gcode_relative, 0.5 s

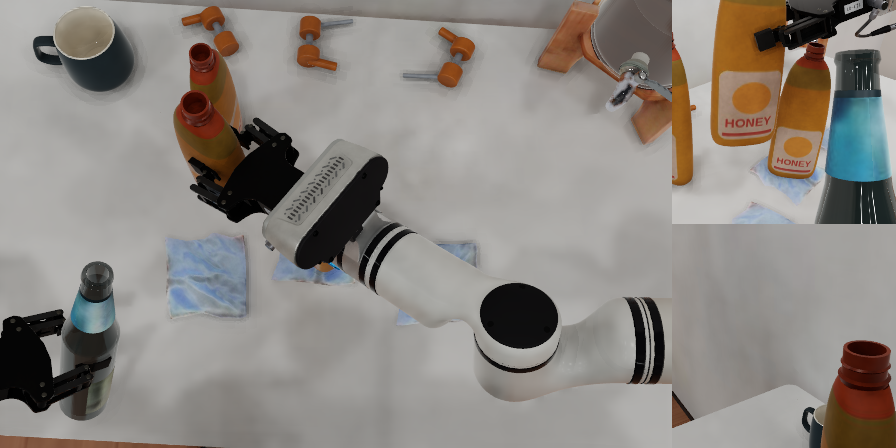R 393 86 254, 59 71 -38, 77 -64 -1, 38. L 223 222 181, 37 -77 -53, -85 -51 15, 39. Camera 150 -2 853, 28 -3 -96, -1 -100 3

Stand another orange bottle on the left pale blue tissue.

T1 G91 G1 X-59.5 Y27.7 Z-74.7 A0.1 B-0.4 C7.6 S0.0
T2 G91 G1 X0.1 Y-0.9 Z0.9 A-0.1 B-0.1 C0.0 S0.0
